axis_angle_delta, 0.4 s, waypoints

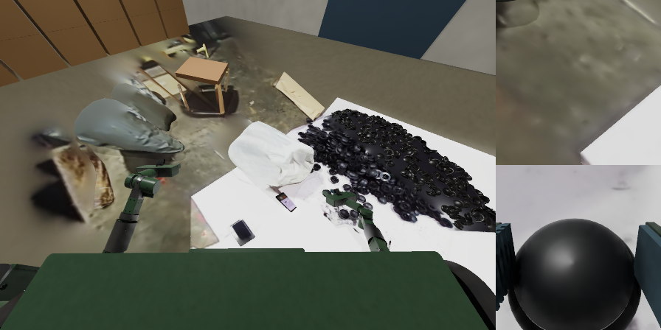R 617 -551 73, 72 18 -67, 23 -97 -1, 53. L 628 403 362, 73 1 -69, 2 -100 0, 86. Base. Camera 144 -1 1031, 59 -1 -81, -1 -100 0

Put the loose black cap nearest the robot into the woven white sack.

right position: 9.2 11.6 1.4; rotation: 0.14 0.05 0.99 6.8; gripper: 1.2
left position: 0.0 0.0 0.0
base: 0.0 0.0 -0.1
